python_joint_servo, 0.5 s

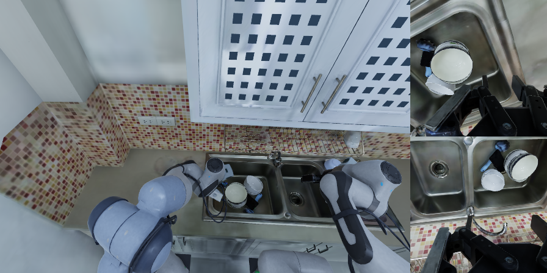R joints -3 -54 -27 -151 -4 119 -21, 336 -403 571, 39 16 -91, -3 99 16, 88. L joints -38 -14 10 -155 17 155 -18, 408 34 371, 26 -4 -96, 41 91 7, 42. Camera -105 68 1345, 67 3 -74, 5 -100 0
right.servo_j([-0.047, -0.940, -0.469, -2.640, -0.075, 2.086, -0.375])
right.gripper.move(0.088)
left.servo_j([-0.659, -0.236, 0.171, -2.697, 0.298, 2.710, -0.309])
left.gripper.move(0.042)

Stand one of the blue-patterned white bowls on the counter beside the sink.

right.servo_j([0.133, -0.608, -0.822, -2.260, -0.007, 1.831, -0.632])
left.servo_j([-0.780, 0.239, 0.042, -2.311, 0.095, 2.635, -0.159])
